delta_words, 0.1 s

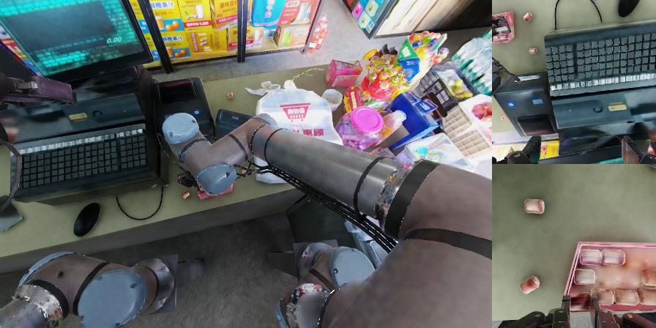R -118 684 207, 3 99 -14, 99 0 17, 24. L -368 328 270, -5 86 51, -100 -1 -9, 87. Camera 766, 4 92 40, 100 -5 0

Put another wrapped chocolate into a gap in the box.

R right 0 tipaway 0 open 14
